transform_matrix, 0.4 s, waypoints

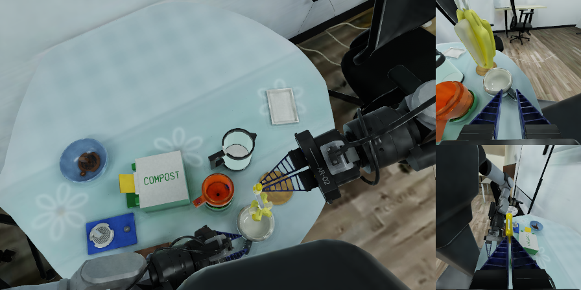R 262 -99 352, -12 96 -27, 97 17 16, 7. L 196 -62 88, 12 -88 -46, -99 -13 -1, 32. Camera 148 7 867, 37 -9 -92, -23 -97 0
right matrix: -0.194 0.974 -0.121 0.262 0.244 0.167 0.955 -0.099 0.950 0.156 -0.270 0.352; gripper: 0.007
left matrix: 0.053 -0.991 0.120 0.196 -0.455 -0.131 -0.881 -0.062 0.889 -0.008 -0.458 0.088; gripper: 0.032

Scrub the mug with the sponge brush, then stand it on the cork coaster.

right matrix: -0.191 0.973 -0.126 0.257 0.243 0.172 0.955 -0.099 0.951 0.152 -0.269 0.351; gripper: 0.000
left matrix: 0.057 -0.992 0.113 0.194 -0.465 -0.126 -0.876 -0.060 0.883 -0.002 -0.469 0.083
